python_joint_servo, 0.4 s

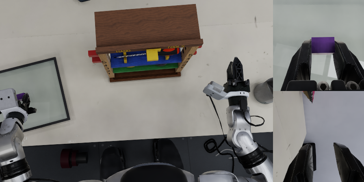R joints 5 -57 1 -33 -37 30 3, 315 -274 156, 99 -9 -7, 7 2 100, 31. L joints 2 65 27 3 -58 51 -6, 283 391 58, 72 15 -68, 18 -98 -2, 26. Camera 138 26 831, 17 -1 -99, -8 -100 0
right.servo_j([0.088, -0.988, 0.024, -0.583, -0.639, 0.530, 0.059])
right.gripper.move(0.031)
left.servo_j([0.036, 1.130, 0.477, 0.047, -1.010, 0.885, -0.108])
left.gripper.move(0.026)

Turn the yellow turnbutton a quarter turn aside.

left.servo_j([-0.001, 1.126, 0.408, 0.161, -0.980, 0.834, -0.153])
left.gripper.move(0.000)
